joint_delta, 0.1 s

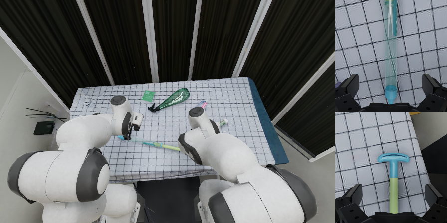R joints -9 -24 27 -167 -3 136 76, 291 -214 138, -10 -26 -96, -97 23 4, 85. L joints -3 -12 -2 -158 -1 146 54, 384 214 141, 0 0 -100, -97 23 0, 85. Camera -88 -13 1099, 54 1 -84, -1 -100 -2

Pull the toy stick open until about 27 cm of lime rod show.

R503492499494503500498501 L500500500500500500500501
